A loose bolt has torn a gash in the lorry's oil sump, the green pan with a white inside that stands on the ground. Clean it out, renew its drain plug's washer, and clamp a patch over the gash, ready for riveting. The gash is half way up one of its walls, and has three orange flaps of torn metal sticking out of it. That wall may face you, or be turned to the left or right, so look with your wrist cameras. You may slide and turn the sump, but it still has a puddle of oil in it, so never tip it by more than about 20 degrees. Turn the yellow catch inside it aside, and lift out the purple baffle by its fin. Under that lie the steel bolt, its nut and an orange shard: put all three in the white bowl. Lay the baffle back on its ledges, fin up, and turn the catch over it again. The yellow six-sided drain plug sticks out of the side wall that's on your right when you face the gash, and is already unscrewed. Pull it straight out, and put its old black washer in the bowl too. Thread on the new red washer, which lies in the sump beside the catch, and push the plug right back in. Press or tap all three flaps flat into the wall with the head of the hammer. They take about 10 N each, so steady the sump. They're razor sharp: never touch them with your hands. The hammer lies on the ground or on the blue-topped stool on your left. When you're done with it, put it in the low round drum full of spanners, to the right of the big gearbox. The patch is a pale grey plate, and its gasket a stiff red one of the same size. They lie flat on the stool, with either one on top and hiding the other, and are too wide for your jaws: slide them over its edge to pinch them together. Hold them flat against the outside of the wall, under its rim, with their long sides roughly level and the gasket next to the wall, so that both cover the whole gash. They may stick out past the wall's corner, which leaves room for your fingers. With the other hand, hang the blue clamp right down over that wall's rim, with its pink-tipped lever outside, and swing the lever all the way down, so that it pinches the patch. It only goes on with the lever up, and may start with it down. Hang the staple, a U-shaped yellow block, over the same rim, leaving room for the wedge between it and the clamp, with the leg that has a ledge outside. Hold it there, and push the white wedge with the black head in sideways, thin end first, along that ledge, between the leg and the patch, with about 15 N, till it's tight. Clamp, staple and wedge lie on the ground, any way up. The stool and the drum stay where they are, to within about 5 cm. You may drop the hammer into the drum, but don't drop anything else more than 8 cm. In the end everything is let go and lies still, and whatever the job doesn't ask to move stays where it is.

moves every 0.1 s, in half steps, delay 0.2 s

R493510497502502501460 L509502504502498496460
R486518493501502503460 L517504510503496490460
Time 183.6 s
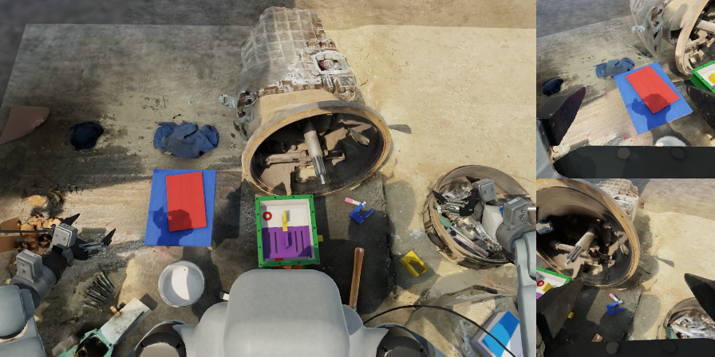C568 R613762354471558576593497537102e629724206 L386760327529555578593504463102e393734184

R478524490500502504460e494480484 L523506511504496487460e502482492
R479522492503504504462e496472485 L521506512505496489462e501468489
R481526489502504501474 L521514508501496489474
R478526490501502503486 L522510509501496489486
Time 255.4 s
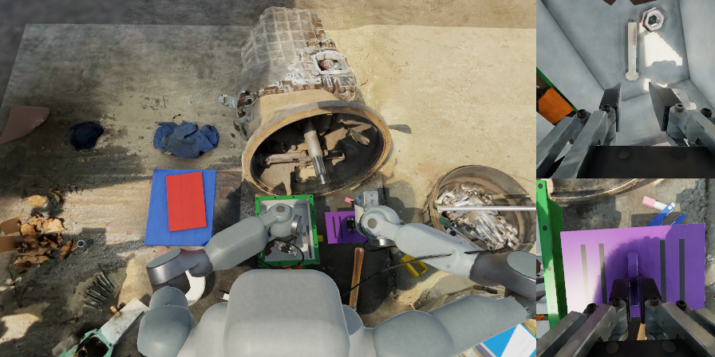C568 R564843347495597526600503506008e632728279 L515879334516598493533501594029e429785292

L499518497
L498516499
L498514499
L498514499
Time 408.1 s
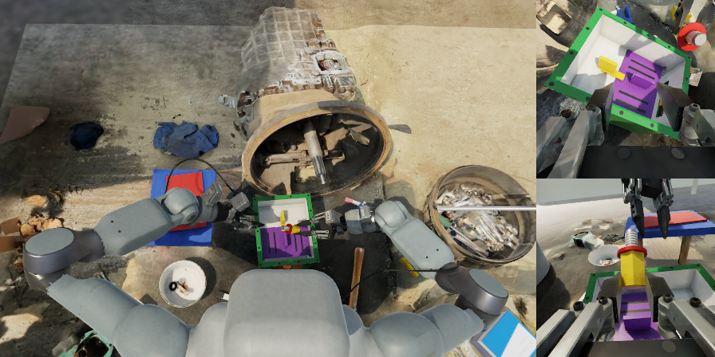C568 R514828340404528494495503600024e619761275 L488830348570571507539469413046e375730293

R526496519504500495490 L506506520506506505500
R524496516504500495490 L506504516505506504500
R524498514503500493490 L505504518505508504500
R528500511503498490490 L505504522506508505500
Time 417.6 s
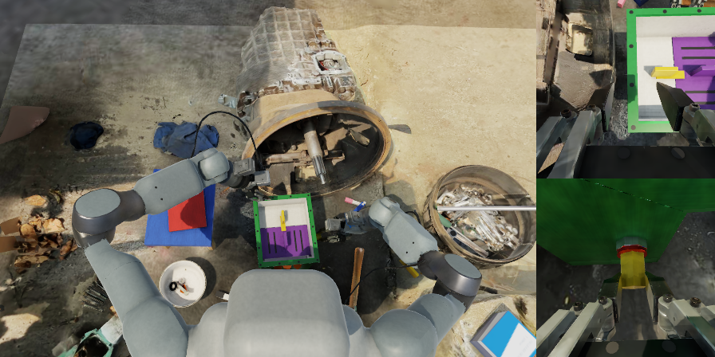C568 R537882346436577494490499599024e609766285 L495838373553584504509499400046e396731316

hold
hold
R498500499500500500527
R498500499500500500527
R498500499500500500522
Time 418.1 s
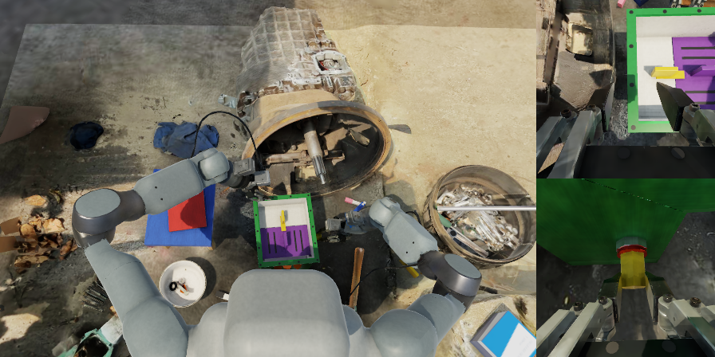C568 R537882346436577494490499599027e609766285 L495838373553584504509499400046e396731316

R500500500498500499507
hold
hold
R504502500
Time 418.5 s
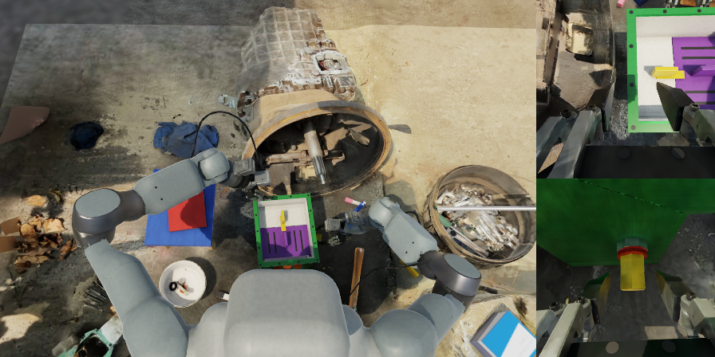C568 R537881346436577494490499599049e609766285 L495838373553584504509499400046e396731316

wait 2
R529464500504496497500
R555426497506492496500
R539430492513482495500
R500450482520470494500
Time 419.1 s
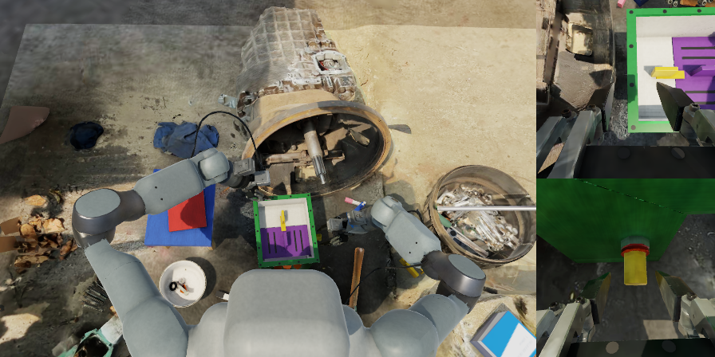C568 R544875346438578494488498599050e613763283 L495838373553584504509499400046e396731316

R480462468518464495500
R489468468517466493500
R497478465515466492500
R497482461512464493500e509492491
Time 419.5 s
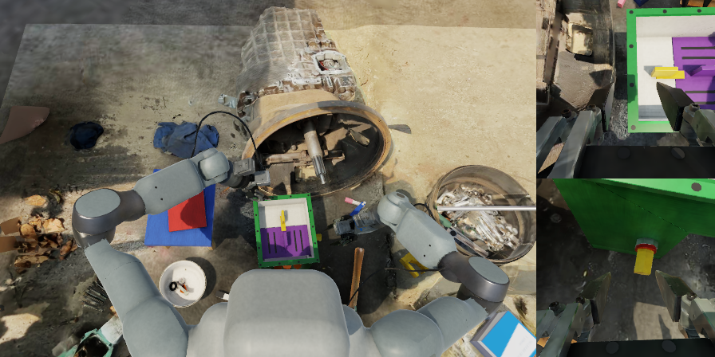C568 R546867340446584491463486592050e620755280 L495838373553584504509499400046e396731316

R504490460509462491500e505496494
R504494460507464490500
R512500457505464489500
R514504453503462490500
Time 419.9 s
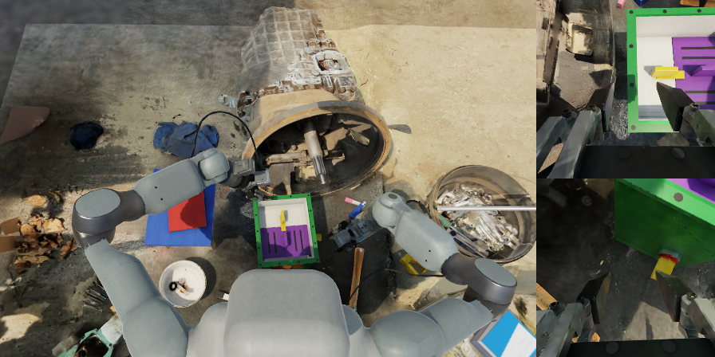C568 R547866333455588484441484580050e622753280 L495838373553584504509499400046e396731316

R521510448500462491500
R525516443499462493500
R530522441498464495500
R535524441497468496500
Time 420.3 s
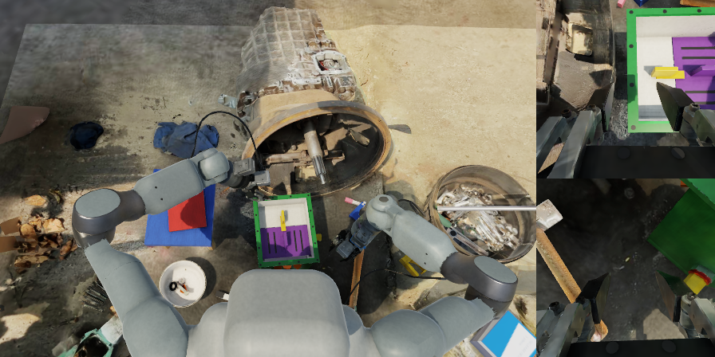C568 R554869321469591473419489557050e622752280 L495838373553584504509499400046e396731316

R526518455498476499500
R526522455497478501500
R531526449495476502500
R538528445494476499500
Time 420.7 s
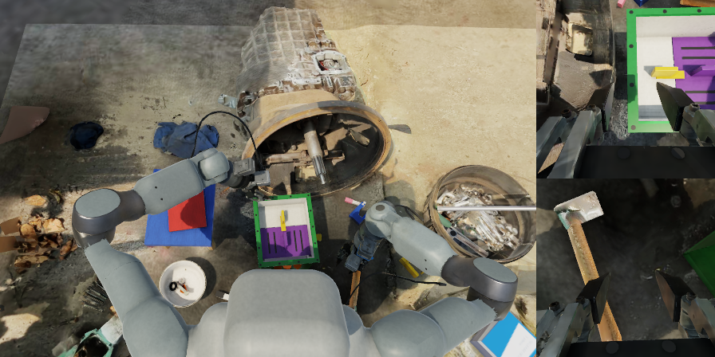C568 R559873313475591468410490543050e623752279 L495838373553584504509499400046e396731316

R524518469497486501500
R517512475497490501500
R522514473497488501500
R521516470497490501500
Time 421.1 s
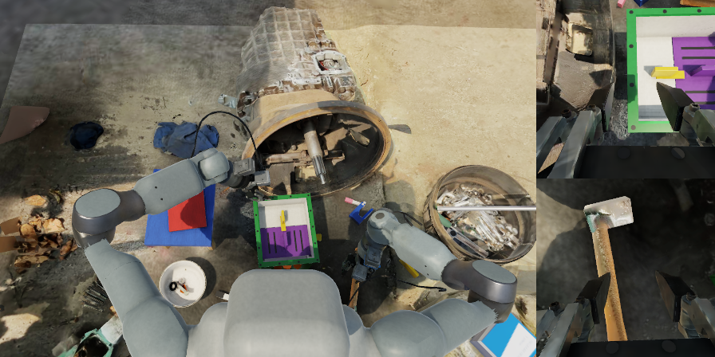C568 R565878305479590462405491530050e623752278 L495838373553584504509499400046e396731316

R516514476497492501500e501488512
R511510481497492501500e500482522
R515508487498492499500
R511506487497494501500
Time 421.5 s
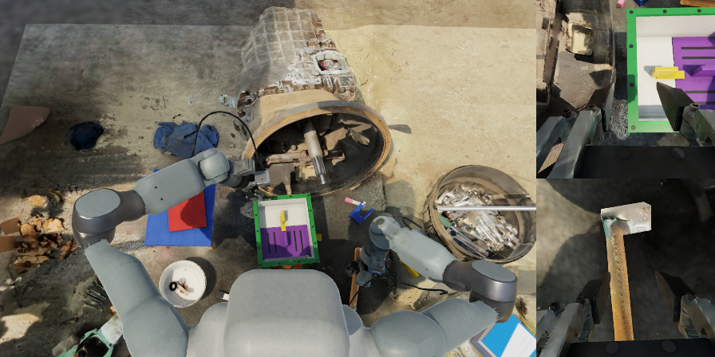C568 R568880301481590460404491525050e623751279 L495838373553584504509499400046e396731316

R508506488
R509506491500494500500
R508506488500494500500
R504502491e497486521
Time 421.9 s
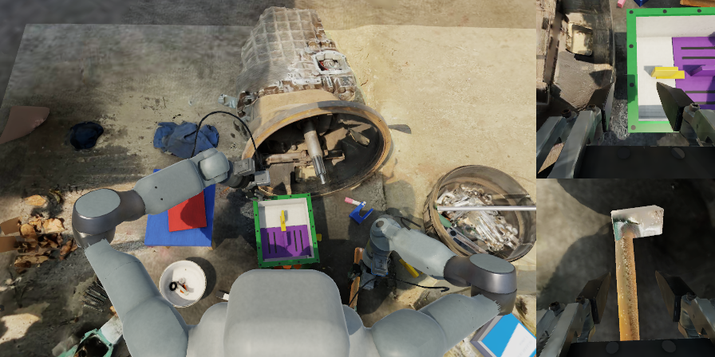C568 R570882299482589459403491522050e623748283 L495838373553584504509499400046e396731316

R500500496e498488519
hold
hold
hold
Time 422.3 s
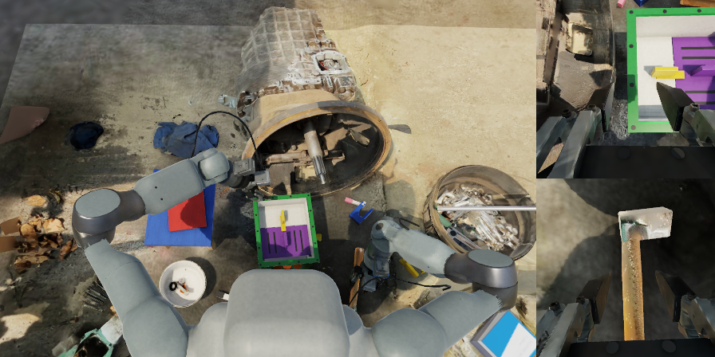C568 R571882298483589458403491521050e623747285 L495838373553584504509499400046e396731316

hold
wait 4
R501506498
R499512497498500499500
R503516495
